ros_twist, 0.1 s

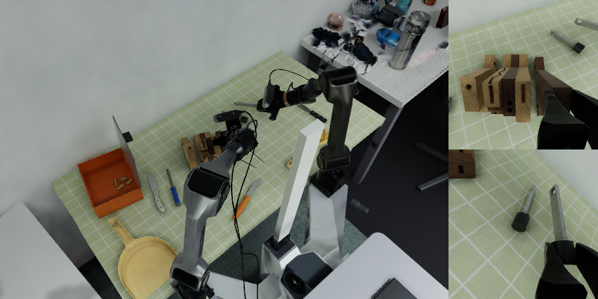R 389 -340 71, 71 29 -65, 61 -71 36, 28. L 301 -93 149, 63 -25 -73, -38 -92 -1, 22. Camera -321 443 1147, 47 -39 -79, -64 -77 0

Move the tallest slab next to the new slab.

right_twist: {linear: {x: 0.000, y: 0.000, z: 0.000}, angular: {x: 0.00, y: 0.00, z: 0.00}}
right_gripper: {position: 0.016}
left_twist: {linear: {x: 0.002, y: 0.022, z: -0.013}, angular: {x: -0.01, y: -0.01, z: -0.03}}
left_gripper: {position: 0.011}
